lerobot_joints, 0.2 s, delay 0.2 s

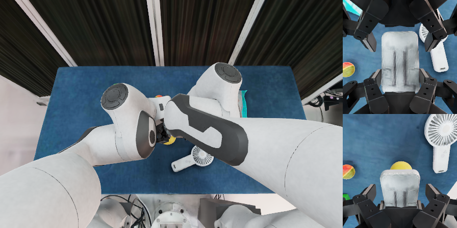R joints 30 -11 0 -154 32 144 34, 342 -8 156, -8 31 -95, -97 -26 0, 85. L joints -13 -20 -20 -164 -45 153 37, 328 43 152, 8 -31 -95, -96 -27 0, 63. Camera 112 7 857, 36 2 -93, 4 -100 -1
{"right_j1.pos": 29.8, "right_j2.pos": -10.7, "right_j3.pos": -0.4, "right_j4.pos": -154.2, "right_j5.pos": 31.9, "right_j6.pos": 144.0, "right_j7.pos": 33.7, "right_grip.pos": 100, "left_j1.pos": -12.5, "left_j2.pos": -19.7, "left_j3.pos": -19.7, "left_j4.pos": -164.4, "left_j5.pos": -45.2, "left_j6.pos": 152.6, "left_j7.pos": 36.7, "left_grip.pos": 74}

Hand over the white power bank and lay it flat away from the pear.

{"right_j1.pos": 29.5, "right_j2.pos": -11.3, "right_j3.pos": -0.5, "right_j4.pos": -154.1, "right_j5.pos": 31.3, "right_j6.pos": 143.3, "right_j7.pos": 33.9, "right_grip.pos": 100, "left_j1.pos": -11.3, "left_j2.pos": -23.7, "left_j3.pos": -17.3, "left_j4.pos": -166.7, "left_j5.pos": -44.1, "left_j6.pos": 149.8, "left_j7.pos": 39.6, "left_grip.pos": 27}
